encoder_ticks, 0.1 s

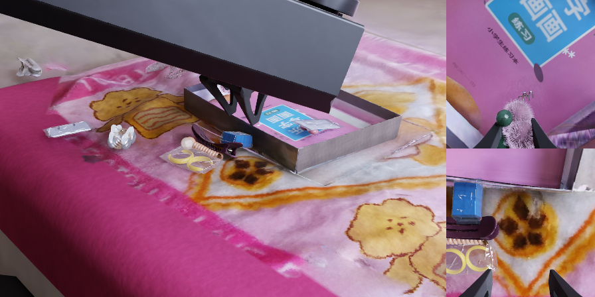R joints -67 20 88 -97 -77 -70 68, 457 -57 110, 20 3 -98, 14 -99 -1, 44. L joints 68 -25 -85 62 75 2 -63, 578 146 68, 17 -13 -98, -58 -81 0, 22. Camera -71 -758 491, 51 73 -45, 82 -58 0
1290,2277,3050,939,1172,1257,2822,44,2816,1761,1076,2749,2900,2071,1326,22

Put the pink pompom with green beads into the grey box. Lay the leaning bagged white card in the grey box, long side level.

1290,2277,3051,939,1172,1257,2822,43,2793,1772,1083,2716,2888,2059,1334,18
